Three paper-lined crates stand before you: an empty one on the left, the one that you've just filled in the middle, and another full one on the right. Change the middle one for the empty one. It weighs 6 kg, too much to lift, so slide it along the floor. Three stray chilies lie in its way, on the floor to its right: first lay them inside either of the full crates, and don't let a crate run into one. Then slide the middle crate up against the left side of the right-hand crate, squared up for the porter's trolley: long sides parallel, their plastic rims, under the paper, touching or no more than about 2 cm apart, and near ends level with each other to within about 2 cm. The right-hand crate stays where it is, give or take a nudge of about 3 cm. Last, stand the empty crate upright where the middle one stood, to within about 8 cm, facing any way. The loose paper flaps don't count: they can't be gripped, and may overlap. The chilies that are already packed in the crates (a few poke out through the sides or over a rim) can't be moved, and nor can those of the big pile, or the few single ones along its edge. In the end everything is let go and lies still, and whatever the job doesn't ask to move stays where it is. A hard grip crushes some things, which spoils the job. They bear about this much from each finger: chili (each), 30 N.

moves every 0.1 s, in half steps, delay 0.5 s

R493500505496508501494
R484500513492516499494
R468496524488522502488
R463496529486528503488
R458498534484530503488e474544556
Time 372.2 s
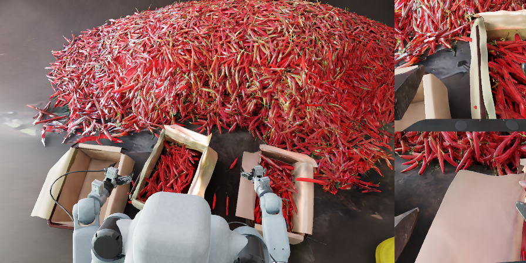C566 R585825342488559580599499515100e588762194 L417787328527557577594500467102e413749181

R458502534484532501488e549512580
R463512533484530499488
R463526529480530500488
R467542530480530500488e486536602
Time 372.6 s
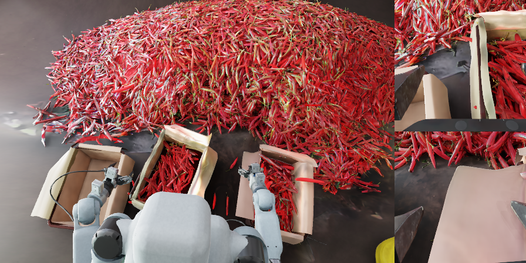C566 R581826345501566575600500499088e584767199 L417787328527557577594500467102e413749181

R473554531482530499488
R480582524482530501488
R487606519482530501488e445528577
R502616510484526499488e480510569
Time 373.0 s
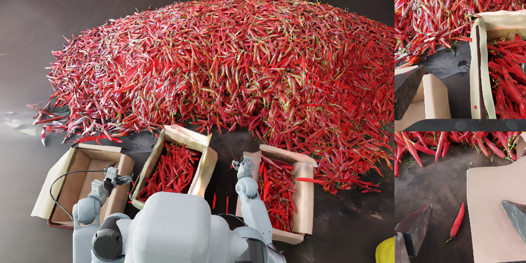C566 R575830350517576563596500474073e583774214 L417787328527557577594500467102e413749181

R509614506487518498488
R510592500490514500491
R508570499492510499495
R505534503496504501500e513494528
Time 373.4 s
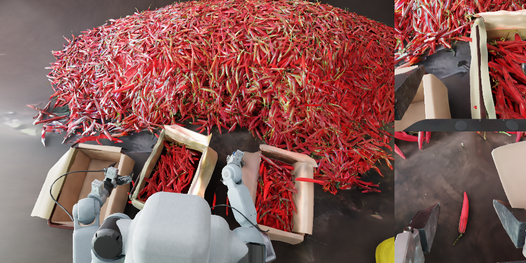C566 R570845356529583547588496453056e574781231 L417787328527557577594500467102e413749181

R502512500e521492516
R509498502
hold
hold
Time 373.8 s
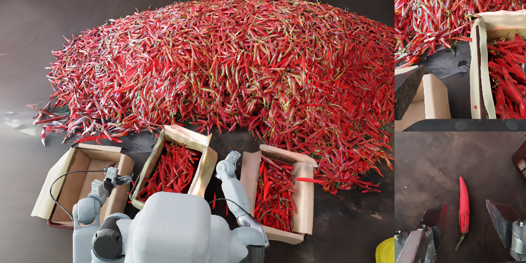C566 R572863357534586538582492444044e571782241 L417787328527557577594500467102e413749181

hold
R505520503
R509540504500502498500
R511556502500502498494
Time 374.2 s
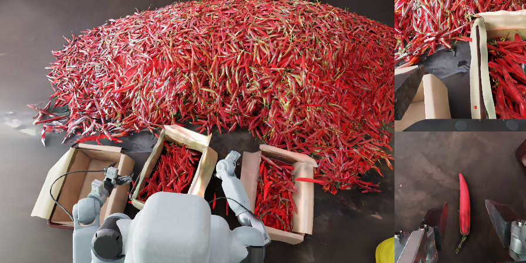C566 R572865357534586537582492444044e572782243 L417787328527557577594500467102e413749181

R509564504498502500494e507494529
R511556502498502498492e512492530
R515542503500500498494
R506534499
R504526497
R498516500
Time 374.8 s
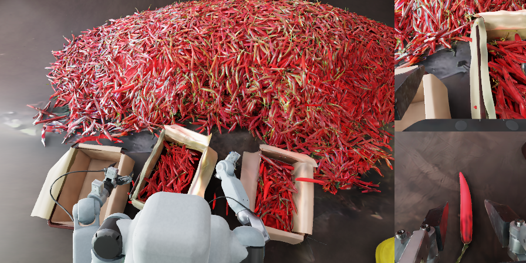C566 R573875358534586537581492443039e572781246 L417787328527557577594500467102e413749181

R496510501
R498506500500500500494
R496502503500500500494
R496500503500500500488e510496508
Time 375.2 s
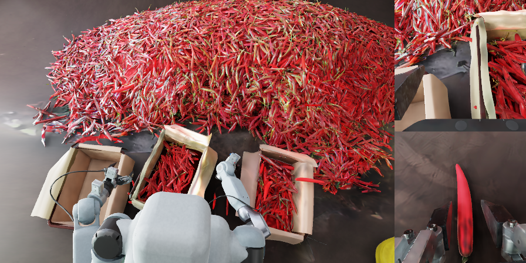C566 R575882358535586537581491442033e573781250 L417787328527557577594500467102e413749181

R496500503500500500488e509496506
R502498502500498498488
R502500500500500500488
R500502498500500500490
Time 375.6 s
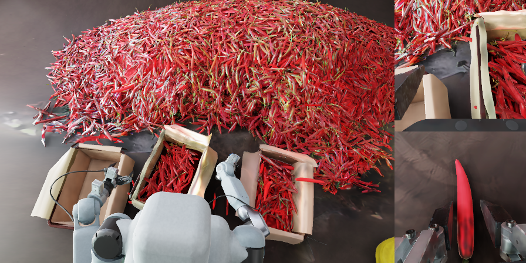C566 R575883358535586536581491442029e572781251 L417787328527557577594500467102e413749181

R498502498500500500492
R498500498500500500494
R500500500500500500495
R500500500500500500495
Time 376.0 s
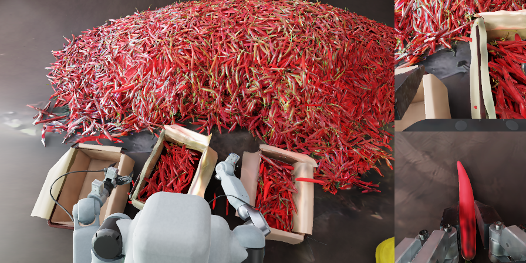C566 R575883359536586537581491442013e573780252 L417787328527557577594500467102e413749181

R500500500500500500504
hold
R500466500
R500434500500498500500
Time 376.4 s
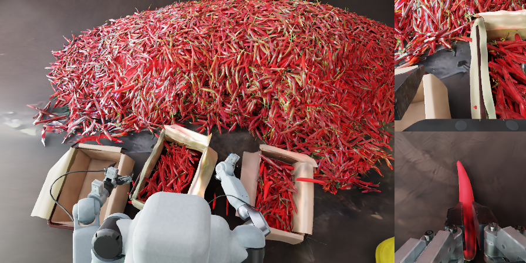C566 R575883359535586537581491442010e573780251 L417787328527557577594500467102e413749181

R492394510502486502500
R484372511503478504500
R480360514505476503500
R476358515505474503500
R476358511505472503500e578454502
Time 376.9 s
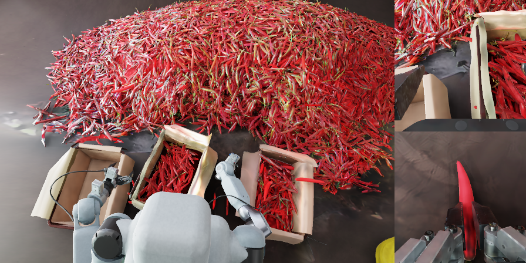C566 R575877358536586536581490443010e576779249 L417787328527557577594500467102e413749181

R477356510505472503500e583446511
R457362510504470501500
R430372507505468503500
R402404498503468504500e552448549
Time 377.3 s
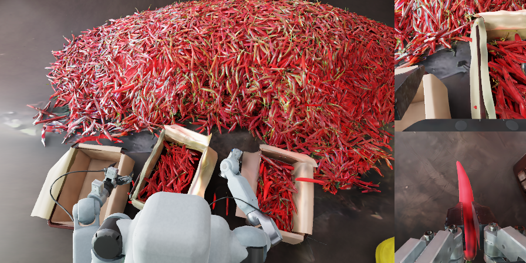C566 R572852358527587541590492457010e587775245 L417787328527557577594500467102e413749181

R389426494504468499500e531460557
R365464484502470502500
R365486482502474502500
R358498479501474504500e462516550
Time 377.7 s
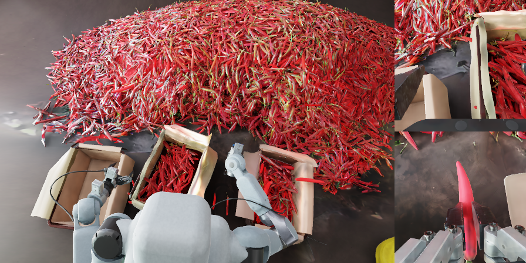C566 R561824358514587546598495479010e599766249 L417787328527557577594500467102e413749181

R362498481501476504500e466508557
R365498484502476502500
R362502481500476502500
R366504480500478502500
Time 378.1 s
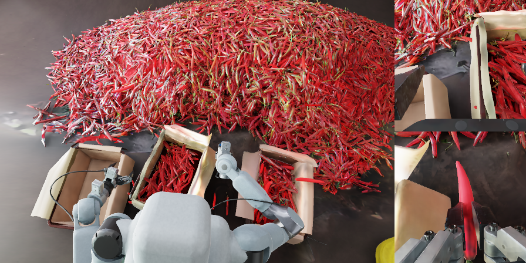C566 R535817355504587549600496499010e600763258 L417787328527557577594500467102e413749181

R369502483500478502500e445502567
R379520482500476502500e455490567
R392534489502478500500
R423566488500482500500
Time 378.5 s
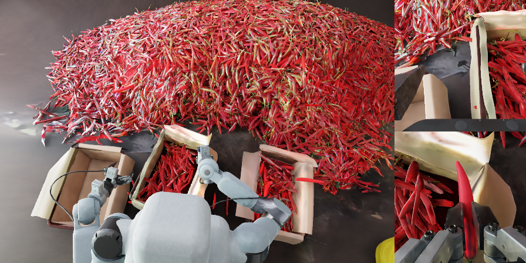C566 R510818351495587549599498514010e591766267 L417787328527557577594500467102e413749181

R448582493500484500500e489488528
R485592497500490498500e506478531
R499584504502492498500
R509578502499494496500
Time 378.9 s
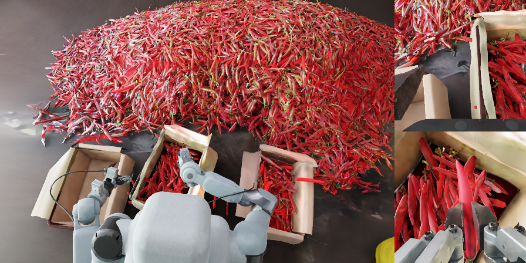C566 R485821347486587548596499529010e581767277 L417787328527557577594500467102e413749181

R506570501500496498500
R502540502e502486520
R500514498e502484522
R499494508
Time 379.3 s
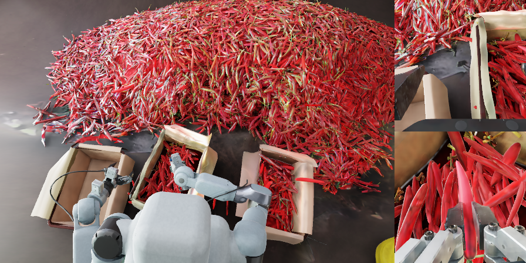C566 R477838346480586547592500538010e578766281 L417787328527557577594500467102e413749181

hold
hold
hold
hold
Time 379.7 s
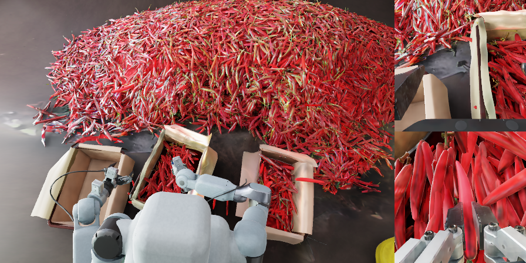C566 R478847346480586546592500540010e579765282 L417787328527557577594500467102e413749181

R500500500500500500520
R500500500500500500520
R500500500500500500514
hold
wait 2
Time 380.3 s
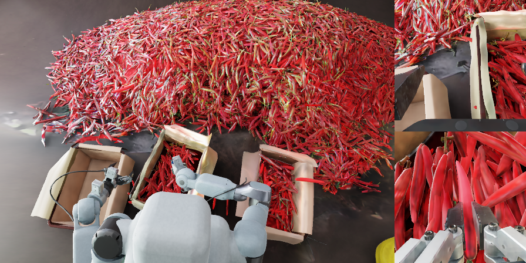C566 R478846346480586546592500540020e579765284 L417787328527557577594500467102e413749181

hold
R500468500498502500500
R500434500
R500392500498504500511e512468532
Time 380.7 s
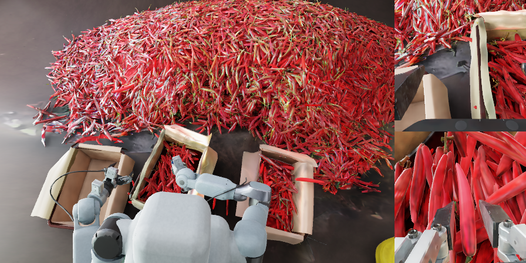C566 R478846346480586546592500540029e579764284 L417787328527557577594500467102e413749181

R507372493496506499511e512460543
R536384475496508499511
R567410447491510498506
R590454426489512498500e578458482
R591480422492510499500e588452472
R605496418491510496500
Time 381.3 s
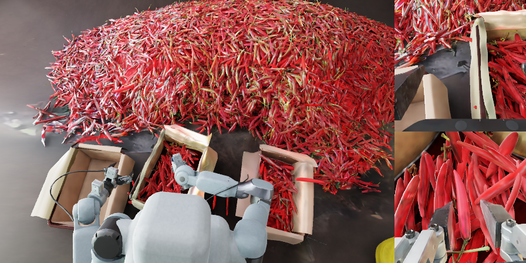C566 R480829344484589543594500535038e583760286 L417787328527557577594500467102e413749181

R602496414491510498500
R599500411489510498500e584446440
R599500411489510498500e580436438
R601498416491510496500
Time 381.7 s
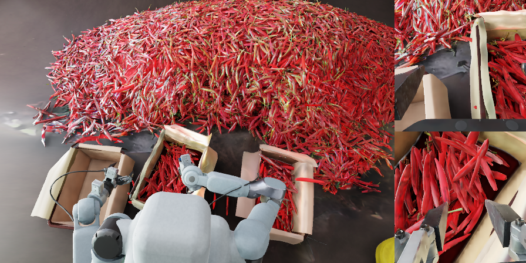C566 R498818332490592538596500527043e595752284 L417787328527557577594500467102e413749181

R600498414491512496500
R598512413487512498500
R598526415487514498500
R592556428487516494500
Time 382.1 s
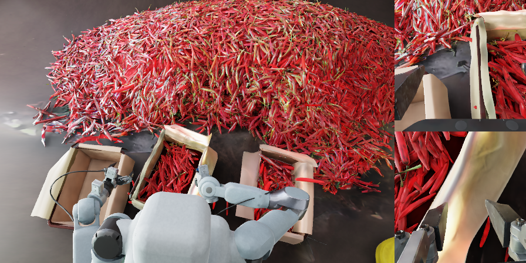C566 R521818315496595532598498518043e613741270 L417787328527557577594500467102e413749181

R579582435485516495500
R563610456485516495500
R549628471486516492500
R530630486489514494500
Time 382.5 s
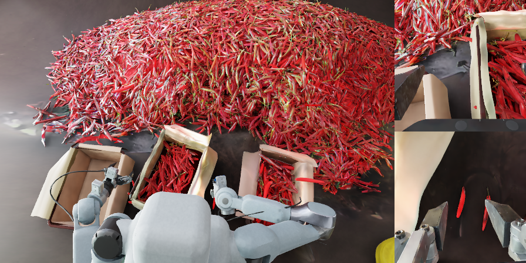C566 R543821299501597526600497508043e625729255 L417787328527557577594500467102e413749181

R523628492489512494500e469572510
R518602497491510496500e472562503
R514580497493508497500
R508540501
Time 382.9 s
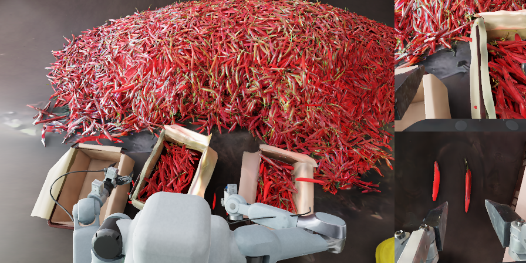C566 R555841289506599516600494498043e627728247 L417787328527557577594500467102e413749181

R504514499
hold
hold
hold
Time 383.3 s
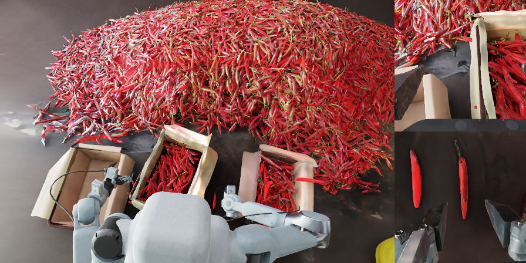C566 R557862288510599509599491491043e622738250 L417787328527557577594500467102e413749181

hold
hold
hold
hold
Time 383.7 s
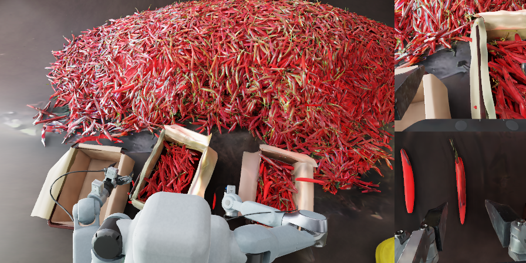C566 R558864288510599508599491491043e620741251 L417787328527557577594500467102e413749181

R500522500
R502542500
R508558497498502500494
R509566496498502500494
R510558498500500498492
R509546496498500498495
R506532499
R506526499e491516494
R502518498e492514491
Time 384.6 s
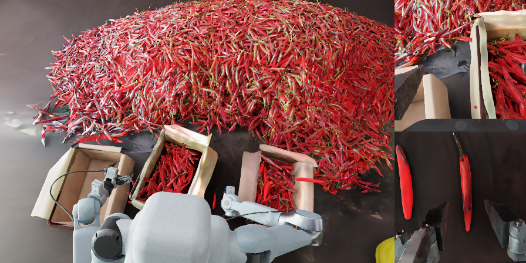C566 R557874289509599508599492490039e618745251 L417787328527557577594500467102e413749181

R502510498
R502504502502500500494
R502502500500500500494
R502502498500500500488
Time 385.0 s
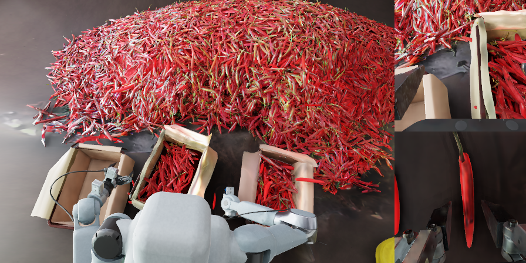C566 R558882289509599508599492490034e615748252 L417787328527557577594500467102e413749181

R502500500500500498488
R500500500500500498488
R500500500500500500488
R502500500500500500490
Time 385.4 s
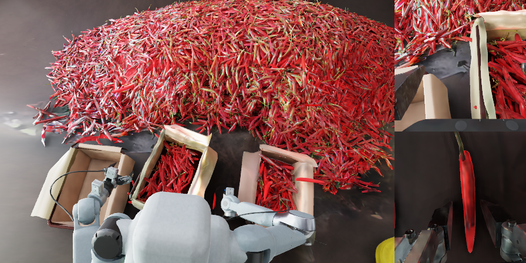C566 R558883288509599507599492489029e614750251 L417787328527557577594500467102e413749181

R502500500500500500492
R502500500500500500494
R502500500500500500495
R502500500500500500495
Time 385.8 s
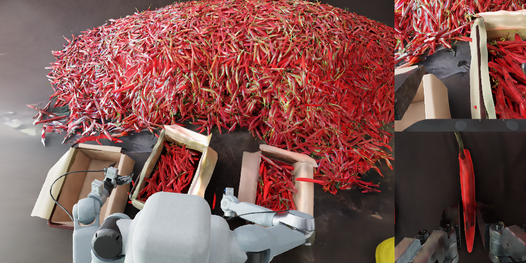C566 R558883288509599508599492489013e614750251 L417787328527557577594500467102e413749181

R500500500500500500495
R500500500500500500504
R500468500
R498436500500498500500
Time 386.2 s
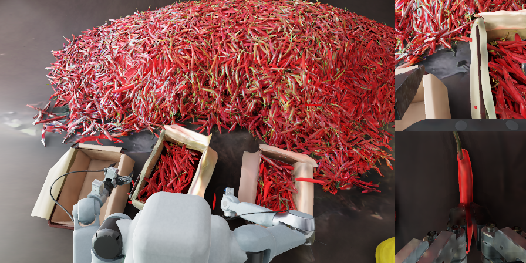C566 R558883288509599507599492489007e615749251 L417787328527557577594500467102e413749181

R487398508502492502500
R476378511505488505500
R471366509505488507500
R470364505505486505500e531446472
R469364510507486505500e526452473
R467366508505486507500
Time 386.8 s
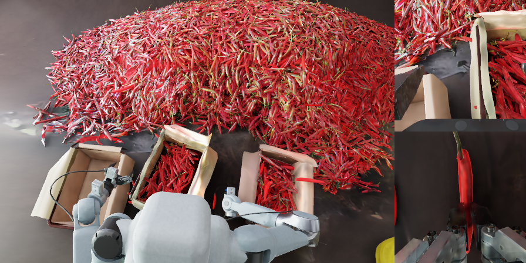C566 R560872288510599507599490491007e619744249 L417787328527557577594500467102e413749181

R455370522505484505500
R444376539507484505500
R419402560509482506500
R408428576509482506500
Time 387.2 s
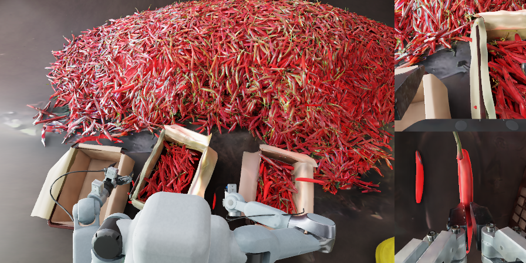C566 R555842289506599511600493501007e625732246 L417787328527557577594500467102e413749181

R398460586507484505500
R401484593507486503500e437546623
R401498593505488503500e431528624
R408502594506490501500
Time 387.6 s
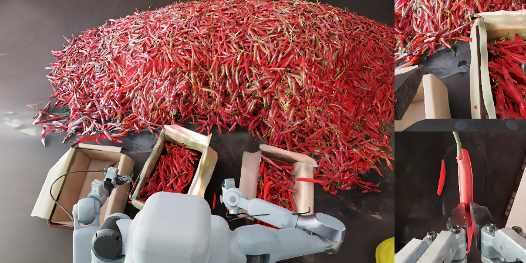C566 R546822295503599514599495511007e624730251 L417787328527557577594500467102e413749181

R405504593506490501500
R405504591504488501500e421500600
R407506590504488501500e421482600
R410504596504490501500
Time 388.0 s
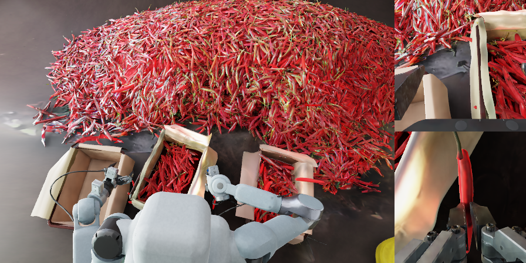C566 R524817312497598518598499521007e613740271 L417787328527557577594500467102e413749181

R416524583504490501500
R423540577504490501500e425488558
R450568550502492500500e445486543
R475580541504494497500
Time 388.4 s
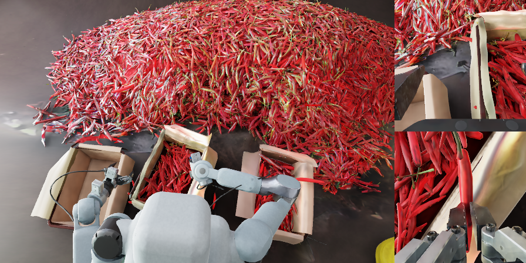C566 R504818330494598521595500530007e597743291 L417787328527557577594500467102e413749181

R495588515
R498586502500498500500
R502576498e486494511
R501568496500498500500e483484519
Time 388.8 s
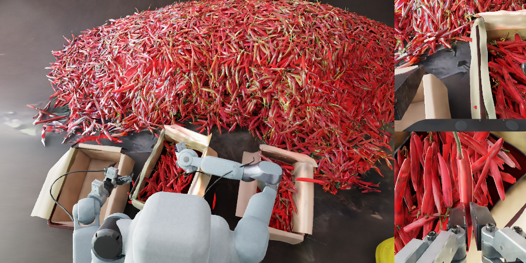C566 R487825345490597523593501538007e583743302 L417787328527557577594500467102e413749181

R503532506
R507510503
R498498502
R496498503
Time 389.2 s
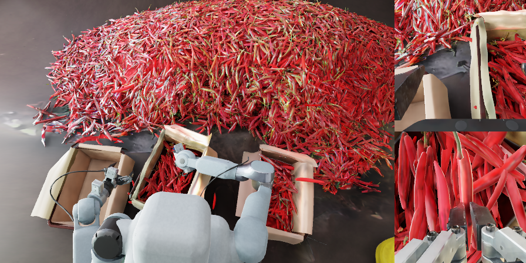C566 R486843346489597523592501539007e578745303 L417787328527557577594500467102e413749181

R496498503
R498498502
hold
hold
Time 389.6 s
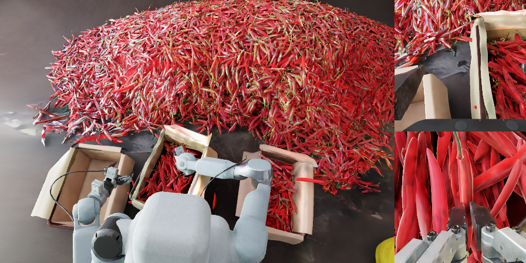C566 R486847347489597524592500540007e577743305 L417787328527557577594500467102e413749181

hold
hold
R498500500500500500523
R500500500500500500523
R500500500500500500516
R500500500500500500505
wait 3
R500468500498502500500
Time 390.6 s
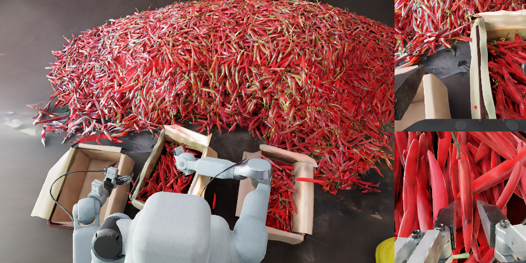C566 R486847347489597524592500540028e577743305 L417787328527557577594500467102e413749181

R500438500
R500400502500504500510
R504382491498508500510e523436524
R526390467498510500511e543432512
R555410445498512498506
R574454417494514499500
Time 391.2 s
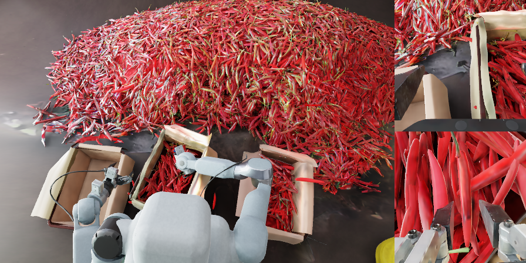C566 R486841347490597523592500539029e579740306 L417787328527557577594500467102e413749181

R577480409496514501500
R585498397494516501500e580476449
R582502393494514501500e577472445
R585500399494514499500
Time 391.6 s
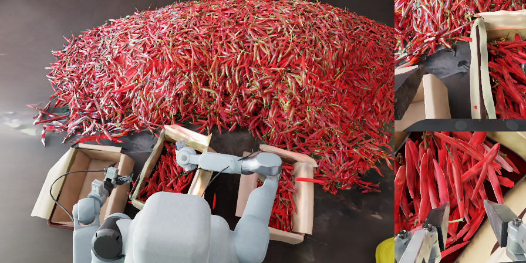C566 R494821340493598521595500530042e587730306 L417787328527557577594500467102e413749181

R583502399494514499500
R583518399492516499500
R579534400492518499500
R568566414492520499500
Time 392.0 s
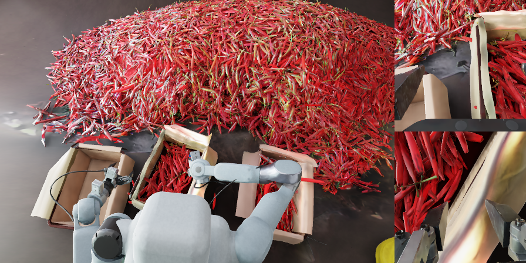C566 R511818322495598519598501518043e603726296 L417787328527557577594500467102e413749181

R556590427490520500500
R542614452490518500500
R529626472491518498500
R516626487493516497500
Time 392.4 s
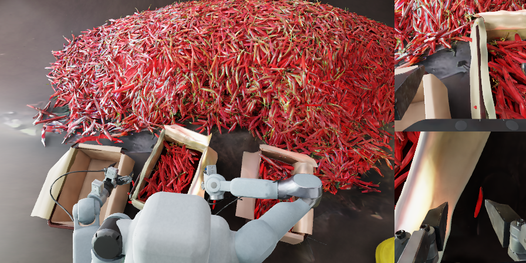C566 R529822304498599516600501505043e616724281 L417787328527557577594500467102e413749181

R509622494495512497500e469568496
R510596498495510497500e474558491
R508574497496510499500
R504538501
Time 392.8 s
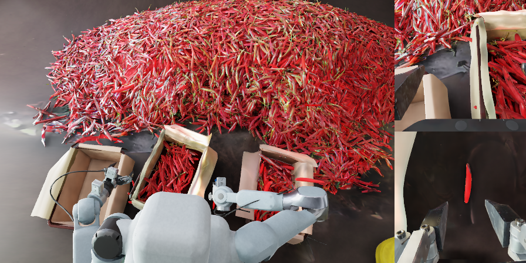C566 R536843295499599511600502491043e618729272 L417787328527557577594500467102e413749181

R504514497
hold
hold
hold
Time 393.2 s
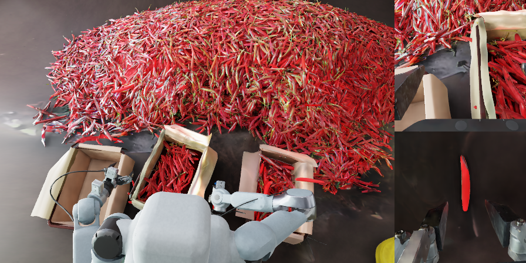C566 R537863294501600509599501483043e614739272 L417787328527557577594500467102e413749181

hold
R500520500
R500542502
R504558501500498498494
R508566501499498496494
R508558501500500498492
R508546501500500498495e486526490
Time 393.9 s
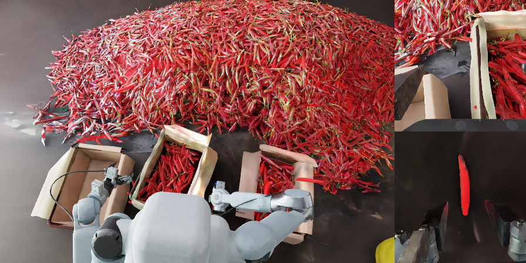C566 R537865294501600508599501483043e612742273 L417787328527557577594500467102e413749181

R508534501e490520490
R502526498
R502516500
R502510500
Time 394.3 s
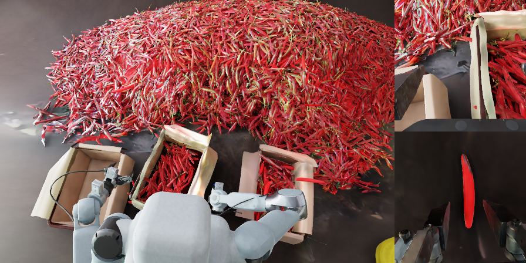C566 R537878295501600509599500484035e608747273 L417787328527557577594500467102e413749181

R502504500500500500494
R500502500500500500494
R500502500500500500488
R500500500500498500488
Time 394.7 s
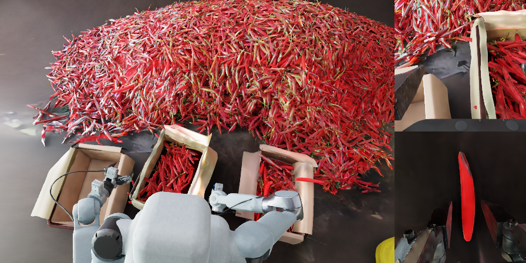C566 R538883295502600508599500483034e606750272 L417787328527557577594500467102e413749181

R500500500500498500488
R500500500500500500488
R500500500500500500490
R500500500500500500492
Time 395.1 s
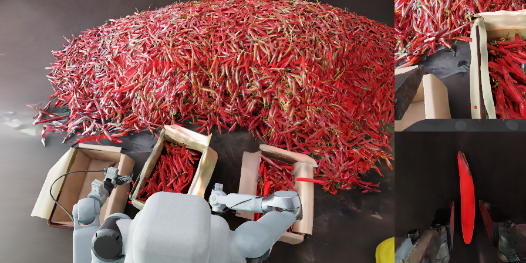C566 R538883295502600508599500483026e606750272 L417787328527557577594500467102e413749181

R500500500500500500494
R500500500500500500495
R500500500500500500495
R500470500500500500495
